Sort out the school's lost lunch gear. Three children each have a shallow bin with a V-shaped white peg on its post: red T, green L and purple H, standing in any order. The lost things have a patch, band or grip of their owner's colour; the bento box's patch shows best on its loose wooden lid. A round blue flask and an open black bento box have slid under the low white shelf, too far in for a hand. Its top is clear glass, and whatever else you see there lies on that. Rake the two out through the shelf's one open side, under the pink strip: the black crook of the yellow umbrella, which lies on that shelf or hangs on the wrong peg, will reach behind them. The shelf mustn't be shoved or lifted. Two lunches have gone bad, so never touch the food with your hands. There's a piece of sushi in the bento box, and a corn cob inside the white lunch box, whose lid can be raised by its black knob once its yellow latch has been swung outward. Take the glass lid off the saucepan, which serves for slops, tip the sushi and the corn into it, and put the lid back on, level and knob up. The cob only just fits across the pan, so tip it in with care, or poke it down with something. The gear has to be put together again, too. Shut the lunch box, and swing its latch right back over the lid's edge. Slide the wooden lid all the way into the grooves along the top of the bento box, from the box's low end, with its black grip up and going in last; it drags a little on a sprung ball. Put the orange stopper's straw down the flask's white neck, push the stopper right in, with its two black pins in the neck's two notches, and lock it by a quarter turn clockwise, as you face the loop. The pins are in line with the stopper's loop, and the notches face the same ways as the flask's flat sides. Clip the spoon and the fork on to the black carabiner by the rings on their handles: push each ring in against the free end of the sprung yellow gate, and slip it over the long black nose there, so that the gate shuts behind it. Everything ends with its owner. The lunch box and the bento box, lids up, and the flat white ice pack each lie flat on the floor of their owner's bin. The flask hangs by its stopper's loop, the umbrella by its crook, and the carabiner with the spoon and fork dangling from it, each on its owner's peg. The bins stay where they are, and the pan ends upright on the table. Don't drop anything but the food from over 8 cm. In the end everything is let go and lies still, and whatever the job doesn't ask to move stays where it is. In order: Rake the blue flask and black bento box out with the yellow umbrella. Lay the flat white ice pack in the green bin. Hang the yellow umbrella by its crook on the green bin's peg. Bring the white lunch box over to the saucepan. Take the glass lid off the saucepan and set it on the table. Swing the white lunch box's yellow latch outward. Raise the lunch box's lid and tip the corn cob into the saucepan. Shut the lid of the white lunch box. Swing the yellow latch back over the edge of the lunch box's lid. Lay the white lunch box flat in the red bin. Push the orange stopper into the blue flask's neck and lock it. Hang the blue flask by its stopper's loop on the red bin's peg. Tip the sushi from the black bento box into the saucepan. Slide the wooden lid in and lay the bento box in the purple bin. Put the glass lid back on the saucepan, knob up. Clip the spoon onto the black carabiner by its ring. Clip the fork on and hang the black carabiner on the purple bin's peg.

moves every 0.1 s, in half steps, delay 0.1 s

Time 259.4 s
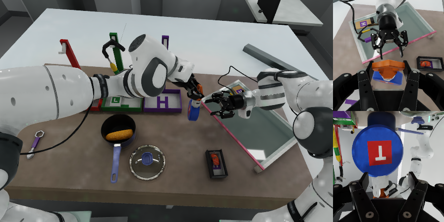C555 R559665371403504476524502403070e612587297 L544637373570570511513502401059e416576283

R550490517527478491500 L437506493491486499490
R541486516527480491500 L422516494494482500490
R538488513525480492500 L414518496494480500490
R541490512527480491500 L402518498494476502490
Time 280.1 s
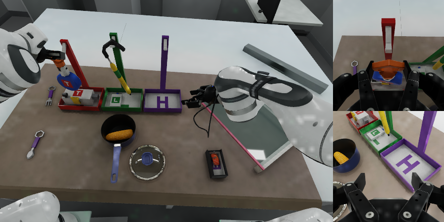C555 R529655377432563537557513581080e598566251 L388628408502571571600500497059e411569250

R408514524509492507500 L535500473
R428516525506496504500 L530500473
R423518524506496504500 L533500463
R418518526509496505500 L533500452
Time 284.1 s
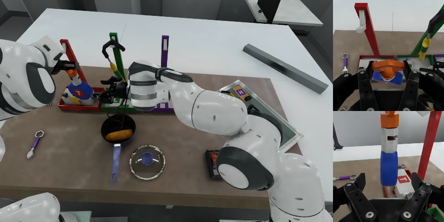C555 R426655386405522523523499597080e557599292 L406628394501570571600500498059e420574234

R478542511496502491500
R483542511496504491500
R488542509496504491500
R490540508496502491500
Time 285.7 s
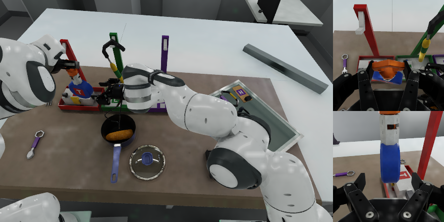C555 R423660388406526523524500597080e554604294 L406628395502570571600500498059e419573235

R503500497
R503500497
R503500497
R503498497
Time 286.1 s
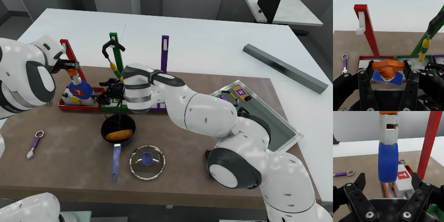C555 R423660388406526524524500597080e554604294 L406628395502570571600500498059e419573235

R503498497
R503498497
R503500497
R503500497
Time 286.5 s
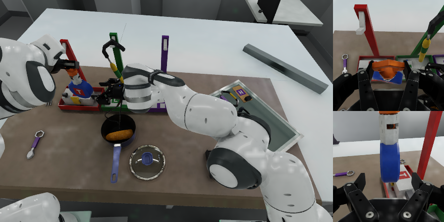C555 R423660388406526524524500597080e554604294 L406628395502570571600500498059e419573235

R503500497
R503500497
R503500497
R503500497
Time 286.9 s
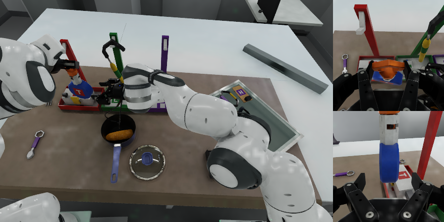C555 R423660388406526523524500597080e554604294 L406628395502570571600500498059e419573235

hold
hold
hold
hold
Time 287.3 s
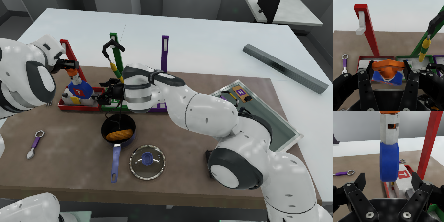C555 R423660388407527523524500597080e554604294 L406628395502570571600500498059e419573235

hold
hold
hold
hold
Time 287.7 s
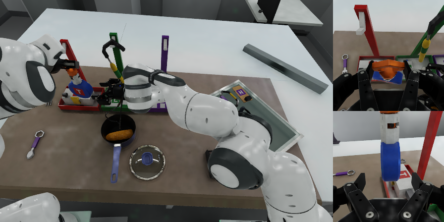C555 R423660388407527523524500597080e554603294 L406628395502570571600500498059e419573234

hold
hold
hold
hold
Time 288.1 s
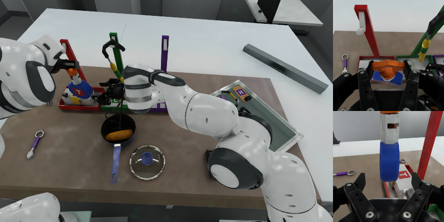C555 R423660388406527523524500597080e554603294 L406628395502570571600500498059e419573234

hold
hold
hold
hold
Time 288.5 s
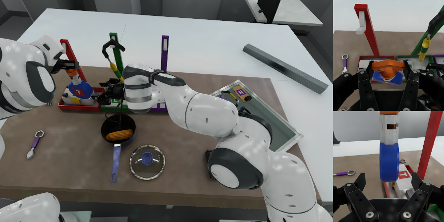C555 R423660388406527523524500597080e554603294 L406628395502570571600500498059e419573234

hold
hold
hold
hold
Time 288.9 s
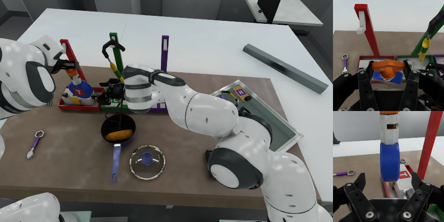C555 R423660388406527523524500597080e554603294 L406628395502570571600500498059e419573234

hold
hold
hold
hold
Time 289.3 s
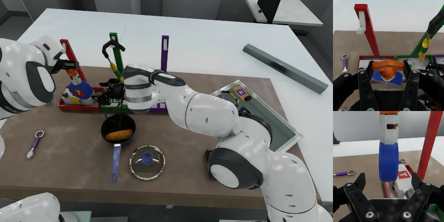C555 R423660388406527523524500597080e554603294 L406628395502570571600500498059e419573234

hold
hold
hold
hold
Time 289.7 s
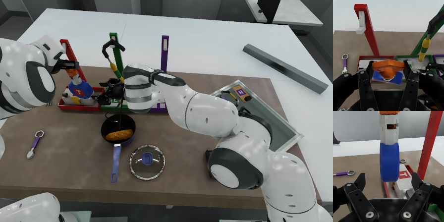C555 R423660388406527523524500597080e554603294 L406628395502570571600500498059e419573234

hold
hold
hold
hold
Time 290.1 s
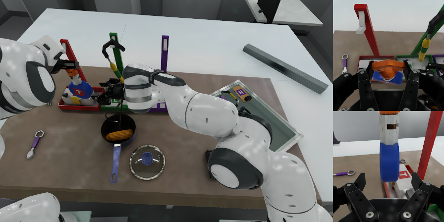C555 R423660388406527523524500597080e554604294 L406628395502570571600500498059e419573234

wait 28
R483504505
R465508510
R449512514
R440516517
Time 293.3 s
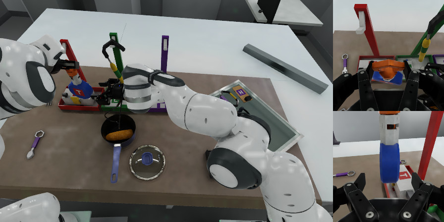C555 R422660388406526523524500597080e553605294 L406628395502570571600500498059e419573234

R450516516
R455516518
R462512517
R466508518
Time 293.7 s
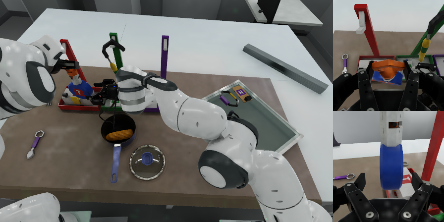C555 R415662389406525522523501597080e549612296 L406628395502570571600500498059e419573234

R471506514
R473506513
R474506510
R474506510
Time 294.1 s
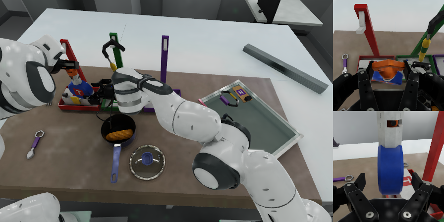C555 R412663390406524522523501597080e546617296 L406628395502570571600500498059e419573234

R476506510500502496500
R480506508500502496500
R481504507502502495500
R485502506501502493500
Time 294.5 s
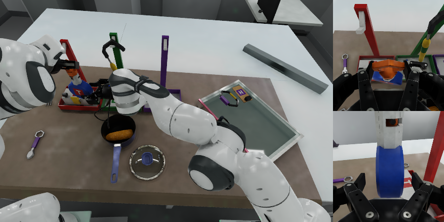C555 R409664391406524522523501597080e545621296 L406628395502570571600500498059e419573234

R489500504501502493500
R491500504501502493500
R493500503
R494502502
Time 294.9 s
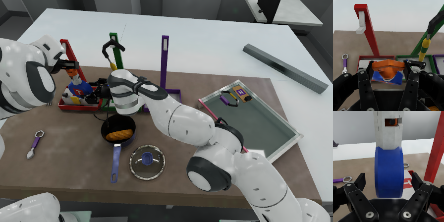C555 R408664391406525522523501597080e544623296 L406628395502570571600500498059e419573234

R494502502
R494502500
R496500500
hold
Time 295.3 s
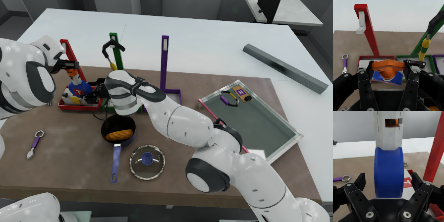C555 R408664392406527523523500597080e543623295 L406628395502570571600500498059e419573234

hold
hold
hold
hold
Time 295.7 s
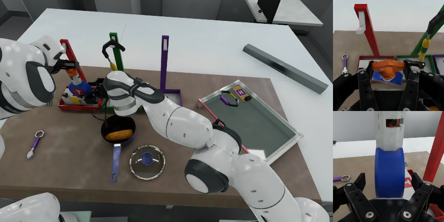C555 R407664392407527523524500597080e542624295 L406628395502570571600500498059e419573234

R502500499499500503460
R502500499499500503460
R502500499499500503460
R499500498499500503460
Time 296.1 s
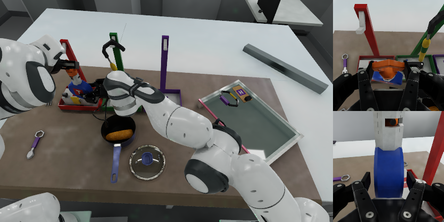C555 R408664392407527523524500597057e542624295 L406628395502570571600500498059e419573234

R499498498499500503460
R499498496501500502460
R499498498501500502460
R499498498500500500460
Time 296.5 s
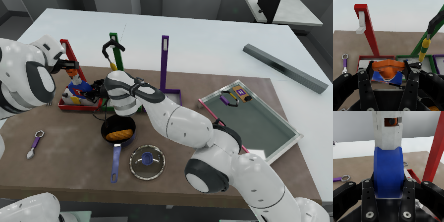C555 R408664392407527523524500597041e542624295 L406628395502570571600500498059e419573234

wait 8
L501500502500506500490
L503500501500512500490
L503500501500516500490
L503502503500520500490
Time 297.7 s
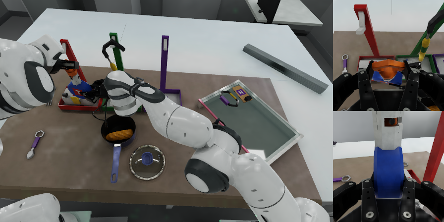C555 R407664392406527523524500597041e542624295 L406628394503570571600500496059e418573234

L504504505498520501490
R503502503 L506504504498522501490
R503502503 L506504504498522501490
R503502501 L505504507497522499490
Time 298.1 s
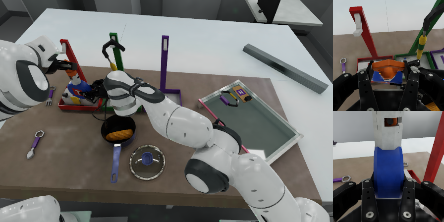C555 R407664391406527523524500597041e542624295 L406627394509570571599501487059e414572233

R503502503 L505504507497522499490
R503502503 L506504509497522499490
R503502503 L506504509497522499490
R503500503 L506502510497522499490
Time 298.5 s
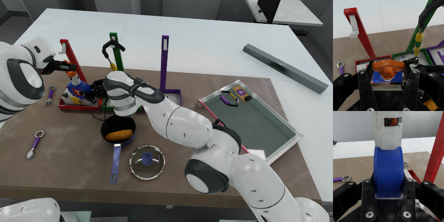C555 R407664391406527523524500597041e542624295 L406628393515569570598501479059e410572233

R503500503 L506502510496520500490
R503500503 L506502510496518500490
R503500503 L506500509497516499490
R503500503 L506500509497512499490
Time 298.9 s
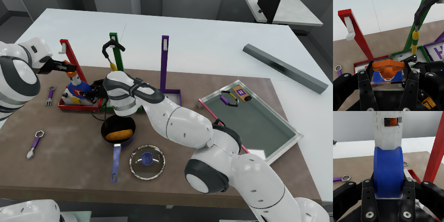C555 R407664391407527523524500597041e542624295 L406628393520570569596500472059e408571234

L506500509498510501490
L506500509498508501490
L505500507498508501490
L503500507498506501490
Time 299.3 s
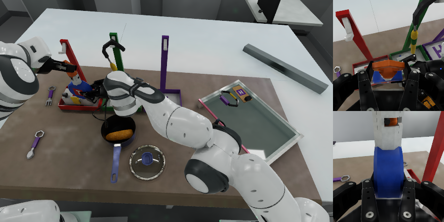C555 R408664392407527524525500597041e542624295 L406628394522570568595500469059e407571235

R499498496 L502500506
R498498494 L501500504
R495498493
R494498491
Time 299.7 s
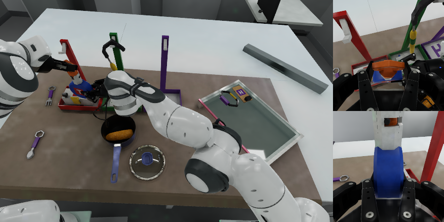C555 R408664393407527524525500597041e543624295 L407628394523570567594500467059e406570236

R494498491
R494498491
R494498491
R494498491
R494498491
R494498491
R495498493
R496498495
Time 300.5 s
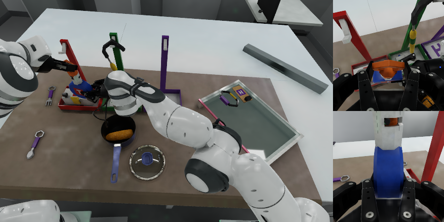C555 R408665392407527524525501597041e543624295 L407628394524571567594500467059e407570236

R499498496
R499498496
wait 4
L500500500500498500490
L500500500500494500490
L500500500500494500490
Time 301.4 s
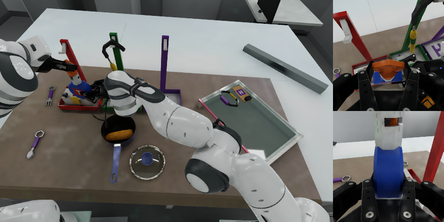C555 R408664392407527523524501597041e543624295 L406628395523571567594500467059e407570236

L500500500500492500490
L499500498499492498490
L499500498499492498490
L497500497499494498490
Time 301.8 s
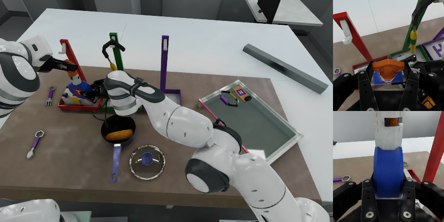C555 R408664391406527523524500597041e543624295 L407628395522570567595501468059e408570236

L497500497499494498490
L499500496
L499502496
L498502494
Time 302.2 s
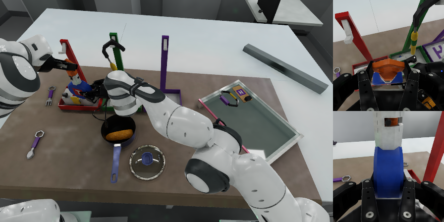C555 R408664391406527523524500597041e543623295 L407628395522570568595500470059e408570236

L500502494
L500502494
L500502494
L500502494
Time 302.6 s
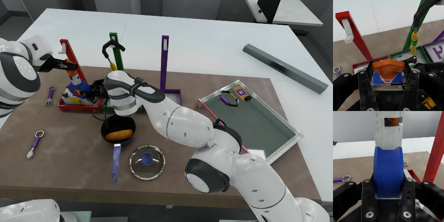C555 R408664391406527523524500597041e543623295 L407628395521570568596500470059e408570236

L500502496
R501500504 L500500496
R501500504
R502500506
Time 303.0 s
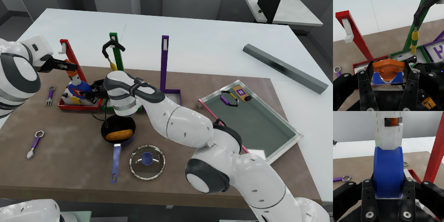C555 R407664391406527523524500597041e543623295 L406628395521570568596500471059e408571236

R502500506
R502500506
R502500506
R502500506
R502500506
R502500506
R502500506
R501500504
R501500504
R501500504
R501500504500500500539
R501500504500500500539
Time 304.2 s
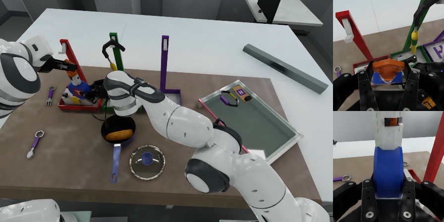C555 R407664391406527523524500597041e543623295 L406628395521570568596500471059e408571236

R501500504500500500539
R501500504501500502533
R497502499500500500520 L501494502
R496502495500498500508 L499492503
